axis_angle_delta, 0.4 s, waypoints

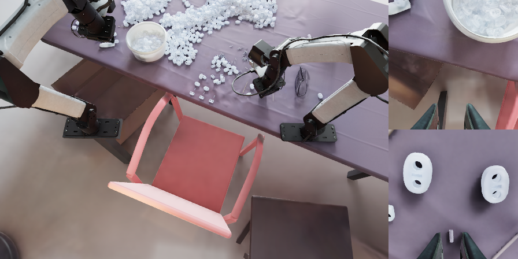R 157 -248 13, 0 -1 -100, 43 -90 1, 17. L 241 312 205, 29 -5 -96, -14 -99 1, 22. Camera -316 11 812, 37 1 -93, 3 -100 0

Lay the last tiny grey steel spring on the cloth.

right position: -0.1 0.1 -0.1; rotation: -0.47 0.47 0.75 0.7; gripper: 0.3
left position: 0.0 0.0 0.0; gripper: 2.2
